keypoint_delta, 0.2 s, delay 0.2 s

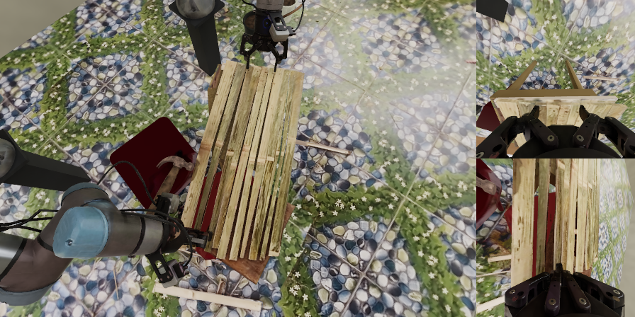R -101 579 -54, 53 84 -11, 83 -54 -16, 0. L 62 583 486, -7 88 -48, 99 -1 -16, 88. Camera 600, -3 96 28, 100 3 0

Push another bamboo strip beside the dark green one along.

R501503500501499498501499499 L500502501499500501499500501
